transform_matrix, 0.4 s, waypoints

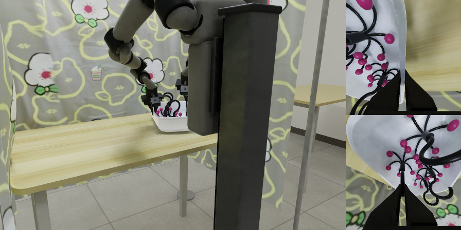R 394 -169 136, 23 -20 -95, 63 77 -1, 8. L 461 -19 67, 9 -14 -99, 31 95 -11, 8. Camera -679 560 392, 83 -50 -25, -52 -86 0
right matrix: -0.739 0.634 0.230 0.394 0.603 0.774 -0.195 -0.169 -0.302 -0.006 -0.953 0.136; gripper: 0.008
left matrix: -0.947 0.306 0.093 0.461 0.292 0.946 -0.140 -0.019 -0.131 -0.105 -0.986 0.067; gripper: 0.008

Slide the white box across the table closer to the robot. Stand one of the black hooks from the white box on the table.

right matrix: -0.736 0.635 0.236 0.398 0.606 0.773 -0.191 -0.170 -0.304 0.003 -0.953 0.241; gripper: 0.000
left matrix: -0.948 0.303 0.098 0.462 0.289 0.948 -0.135 -0.017 -0.134 -0.100 -0.986 0.068; gripper: 0.000
